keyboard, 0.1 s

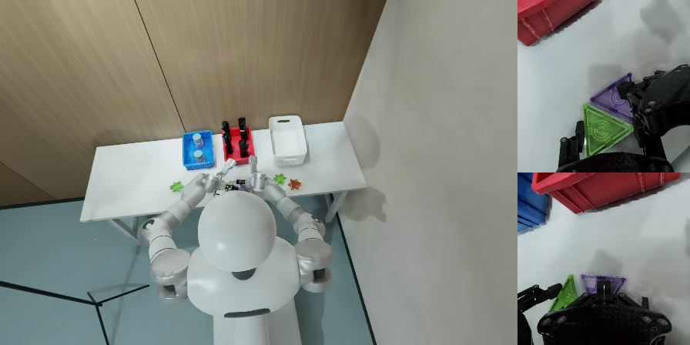R -127 1368 769, -44 78 44, 89 44 12, 0. L -174 1356 740, 29 86 41, 89 -8 -46, 59. Camera 1385, -1 85 52, 100 2 0

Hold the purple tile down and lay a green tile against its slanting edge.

R> r1 L> d2 f4 s2 x4
